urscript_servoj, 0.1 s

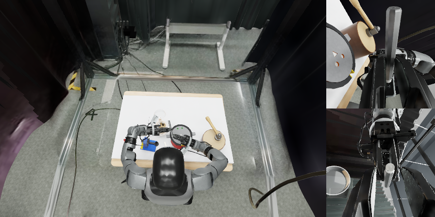R joints -42 -44 75 25 -59 -14 -70, 272 -27 224, 25 93 28, -39 -17 90, 30. L joints -42 30 -13 21 -75 70 -36, 302 -4 242, 12 -99 -10, -42 -14 90, 12. Camera -124 22 1224, 50 1 -87, 2 -100 0
servoj([-0.7288, -0.7666, 1.3020, 0.4420, -1.0384, -0.2418, -1.2169]) # right
rq_move(163) # right
servoj([-0.7394, 0.5286, -0.2193, 0.3600, -1.3125, 1.2146, -0.6241]) # left
rq_move(219) # left

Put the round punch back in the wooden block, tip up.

servoj([-0.7301, -0.7494, 1.2941, 0.4330, -1.0272, -0.2298, -1.1956]) # right
rq_move(167) # right
servoj([-0.7394, 0.5283, -0.2186, 0.3602, -1.3116, 1.2144, -0.6242]) # left
rq_move(255) # left
